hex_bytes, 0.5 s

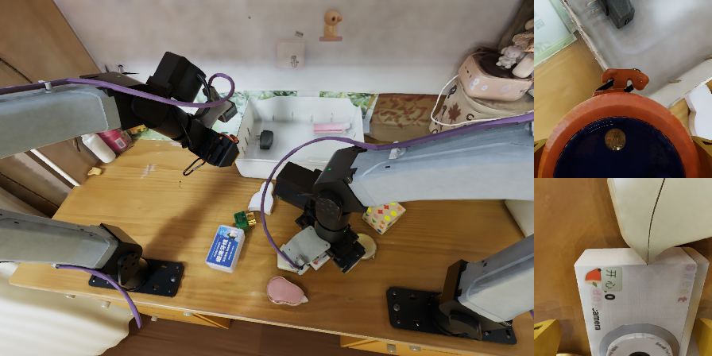R 84 523 196, 1 100 -1, -61 1 79, 82. L -145 416 397, 32 87 37, 76 -1 -65, 78. Camera 543, -6 81 59, 100 8 0

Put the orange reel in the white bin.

8057FD7FB8008008001BFA498899827D080984E997
